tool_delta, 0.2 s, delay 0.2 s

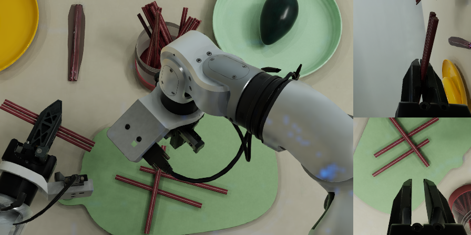R -19 741 255, -13 98 -15, -66 3 75, 14. L -169 727 292, 36 1 93, -22 97 7, 2. Camera 833, -2 93 36, 100 2 0

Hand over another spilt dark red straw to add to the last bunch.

R502510525505485433499 L487504497500499499498
